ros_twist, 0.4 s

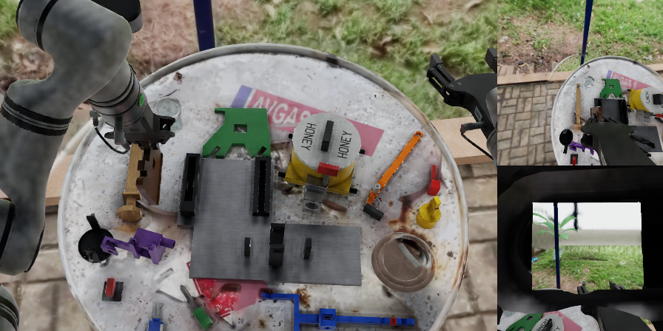R 525 -222 254, 96 16 -25, 17 -99 2, 66. L 458 185 148, 26 -3 -96, 4 -100 4, 9. Camera 12 29 846, 51 2 -86, 4 -100 0

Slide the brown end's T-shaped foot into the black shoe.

right_twist: {linear: {x: 0.000, y: 0.000, z: 0.000}, angular: {x: 0.00, y: 0.00, z: 0.00}}
right_gripper: {position: 0.066}
left_twist: {linear: {x: -0.103, y: -0.256, z: -0.005}, angular: {x: 0.05, y: 0.01, z: -0.06}}
left_gripper: {position: 0.000}
